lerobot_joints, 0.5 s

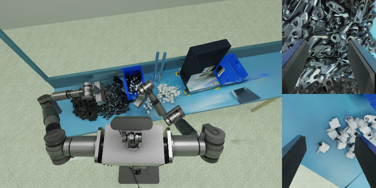R joints 142 -109 -119 -80 7 126 -16, 401 -41 149, 16 -3 -99, 79 -60 14, 44. L joints -142 -57 165 -127 -50 91 -5, 430 251 206, 20 -17 -96, -97 -18 -17, 35. Camera -121 -38 1332, 45 1 -89, 0 -100 -1
{"right_j1.pos": 142.2, "right_j2.pos": -108.7, "right_j3.pos": -119.2, "right_j4.pos": -80.2, "right_j5.pos": 7.5, "right_j6.pos": 126.5, "right_j7.pos": -15.6, "right_grip.pos": 55, "left_j1.pos": -142.3, "left_j2.pos": -56.8, "left_j3.pos": 165.5, "left_j4.pos": -126.8, "left_j5.pos": -49.7, "left_j6.pos": 90.9, "left_j7.pos": -5.2, "left_grip.pos": 44}

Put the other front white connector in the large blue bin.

{"right_j1.pos": 131.2, "right_j2.pos": -104.3, "right_j3.pos": -112.6, "right_j4.pos": -83.7, "right_j5.pos": 5.4, "right_j6.pos": 125.6, "right_j7.pos": 7.4, "right_grip.pos": 54, "left_j1.pos": -142.5, "left_j2.pos": -56.4, "left_j3.pos": 165.6, "left_j4.pos": -126.9, "left_j5.pos": -49.7, "left_j6.pos": 90.7, "left_j7.pos": -5.1, "left_grip.pos": 44}
